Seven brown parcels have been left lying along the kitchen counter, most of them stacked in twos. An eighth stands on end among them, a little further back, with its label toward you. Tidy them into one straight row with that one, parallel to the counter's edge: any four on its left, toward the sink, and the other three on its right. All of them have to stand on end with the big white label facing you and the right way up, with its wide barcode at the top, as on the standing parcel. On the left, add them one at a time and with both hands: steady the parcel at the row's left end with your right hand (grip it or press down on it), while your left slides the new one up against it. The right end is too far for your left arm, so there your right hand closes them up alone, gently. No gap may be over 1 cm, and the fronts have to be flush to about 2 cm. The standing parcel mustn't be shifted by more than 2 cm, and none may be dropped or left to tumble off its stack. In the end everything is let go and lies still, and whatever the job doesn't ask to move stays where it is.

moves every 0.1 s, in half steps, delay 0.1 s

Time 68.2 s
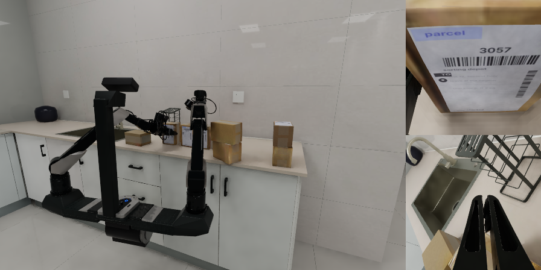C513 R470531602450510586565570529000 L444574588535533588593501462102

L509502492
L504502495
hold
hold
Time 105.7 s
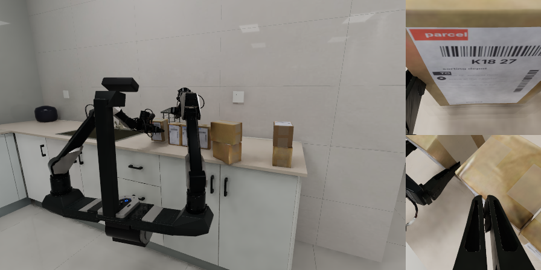C513 R453546577458552574591522536000 L419572599536531588593499463096

R509490530515500491500 L507530489493506507490
R509486525513502494500 L507528489493506507490
R506484522512500497500 L507530489493506507490
R506484522513500494500 L506522491496504505490
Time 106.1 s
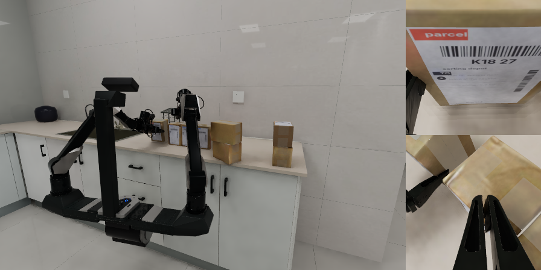C513 R454547580460551576591516538000 L420573599536533587592499462096

R508486524515500493500 L505516492
R508486524515500493500 L504510495
R507484519511500495500 L505504497
R507486515509502499500 L505502497
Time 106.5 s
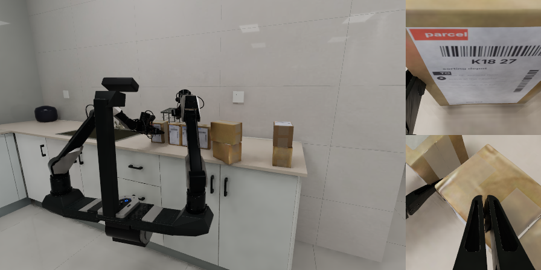C513 R455548583461550578591509539000 L420575598536534587592500461096

R505482511510502501500 L503502498
R504480510508502502500
R504476507507502500500
R505474509510502501500
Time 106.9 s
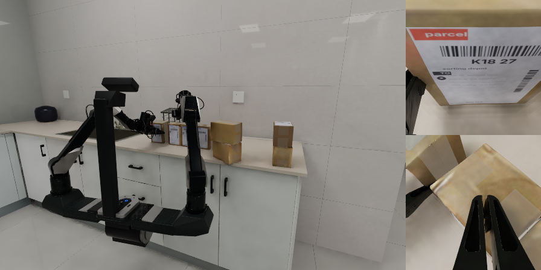C513 R455547584462549578592509539000 L420575598537534587592500461096

R504486507506500501500
R501496502
R501494502
hold
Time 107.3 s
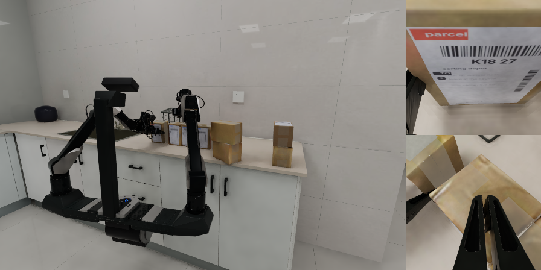C513 R456546585462547580592508539000 L420575598537534587592500461096

hold
hold
hold
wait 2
L500500500500500500514
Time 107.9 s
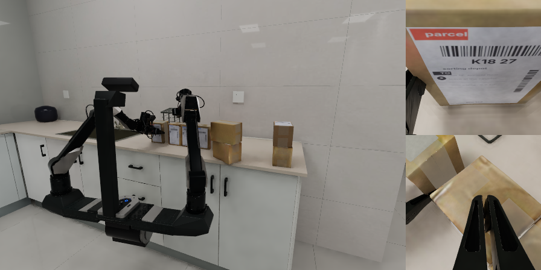C513 R456546585462547580592508539000 L420575598537534586592500461096

L500500500500500500510
L500500500500500500508
hold
hold
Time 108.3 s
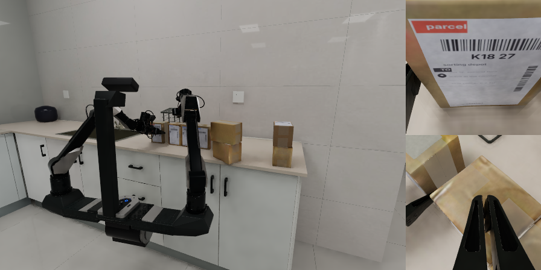C513 R456546585462547580592508539000 L420575598537534586592500461105

hold
R495510508500508496500 L493482485
R492520517499516491500 L487464471
R482528520498518489500 L484446458
R477530519499516491500 L482442455
